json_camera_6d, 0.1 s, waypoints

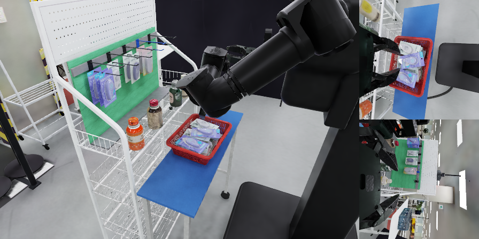R 205 -320 1129, -96 -21 20, 29 -59 76, 89. L 110 -17 1084, -13 82 55, -32 49 -81, 50. Camera 618, 0 -84 -54
{"right": {"position": [0.205, -0.320, 1.129], "rotation": [0.037, -0.782, -0.622, 0.290, -0.587, 0.756], "gripper": 0.089}, "left": {"position": [0.110, -0.017, 1.084], "rotation": [0.937, 0.286, -0.199, -0.321, 0.490, -0.810], "gripper": 0.050}}

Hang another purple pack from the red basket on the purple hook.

{"right": {"position": [0.205, -0.320, 1.129], "rotation": [0.037, -0.782, -0.622, 0.290, -0.587, 0.756], "gripper": 0.089}, "left": {"position": [0.115, -0.006, 1.089], "rotation": [0.939, 0.284, -0.196, -0.318, 0.492, -0.811], "gripper": 0.050}}
